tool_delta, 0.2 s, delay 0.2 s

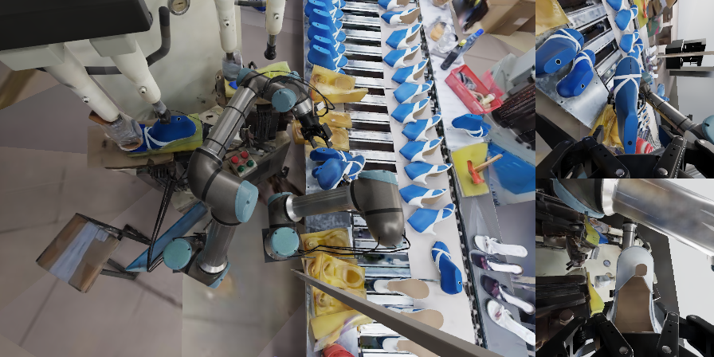R 371 1057 329, -66 -56 50, 45 -83 -34, 71. L 284 967 422, 52 55 -65, 45 -83 -33, 87. Camera 1347, 5 96 28, 100 -5 0

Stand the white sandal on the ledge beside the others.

R500500500500500500460 L504498588500498499501
